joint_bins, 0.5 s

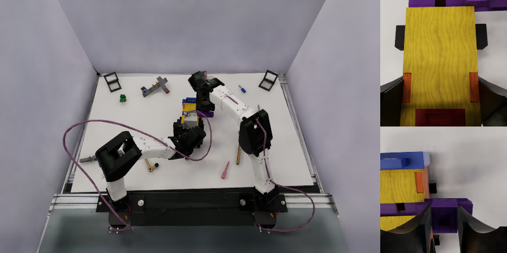R joints 34 125 113 -57 19 33, 423 -71 111, 47 -7 -88, -8 -100 4, 34. L joints -57 104 55 5 -43 -33, 317 10 60, 86 -6 -50, -7 -100 -1, 84. Camera -184 -1 961, 51 1 -86, 0 -100 -1

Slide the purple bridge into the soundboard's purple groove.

127 128 128 128 128 128 0 128 128 128 128 128 128 119
